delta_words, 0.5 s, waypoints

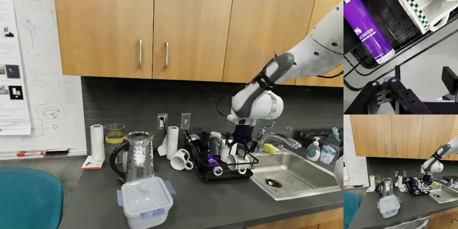R 330 371 715, -7 100 5, 91 9 -40, 60. Camera 670, 1 26 97, 100 -6 0

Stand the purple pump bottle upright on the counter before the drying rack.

R left 60 down 5 away 38 tipnear 6 ccw 25 tipleft 1 close 1
